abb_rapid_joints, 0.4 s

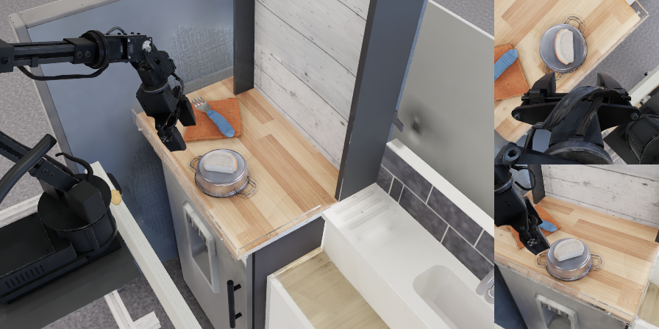R joints 20 -24 50 -15 60 -109, 191 20 126, 23 -21 -95, -69 -72 0, 53. Camera -42 -545 700, 36 58 -73, 84 -54 -1
MoveAbsJ [20.0,-24.1,50.2,-15.0,59.6,-109.1], vmax, fine, tool0;
g_MoveTo 52.8;

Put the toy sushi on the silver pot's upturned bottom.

Stop;
